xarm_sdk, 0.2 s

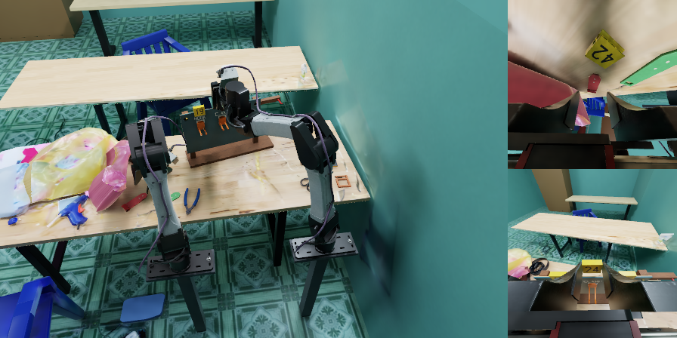R 493 50 306, 97 22 3, 22 -97 -1, 39. L 318 362 53, -8 28 -96, -67 -72 -15, 57. Camera -539 74 974, 69 -10 -72, -14 -99 0
right.set_servo_cartesian([492.6, 50.1, 305.9, -27.5, -88.3, -139.5])
right.set_gripper_position(386)
left.set_servo_cartesian([317.5, 361.9, 52.8, -170.8, 14.5, -40.6])
left.set_gripper_position(553)

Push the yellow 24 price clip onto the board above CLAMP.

right.set_servo_cartesian([489.9, 50.7, 284.3, -76.2, -89.5, -91.4])
right.set_gripper_position(262)
left.set_servo_cartesian([317.6, 361.9, 53.0, -170.8, 14.5, -40.6])
